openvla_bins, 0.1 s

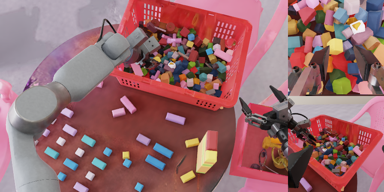R 320 -11 973, -37 -74 57, 93 -34 15, 98. L 45 -138 1280, 48 2 88, 54 78 -32, 39. Camera 1223, 0 -38 -93

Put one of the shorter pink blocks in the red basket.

128 128 128 128 128 128 255 120 128 109 128 127 129 102
